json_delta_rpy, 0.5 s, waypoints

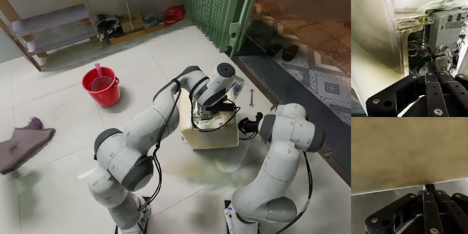R 522 -314 77, 27 88 -39, 96 -26 9, 0. L 490 -118 379, 26 -1 -97, 1 100 -1, 0. Camera -111 41 1218, 52 4 -86, 4 -100 -2

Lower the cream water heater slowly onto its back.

{"right": {"position": {"x": 4.4, "y": -3.2, "z": -11.3}, "rotation": {"roll": 1.8, "pitch": -0.6, "yaw": 0.6}}, "left": {"position": {"x": 1.6, "y": 14.4, "z": 62.2}, "rotation": {"roll": 0.6, "pitch": -0.2, "yaw": 0.0}, "grip": 0.50}}
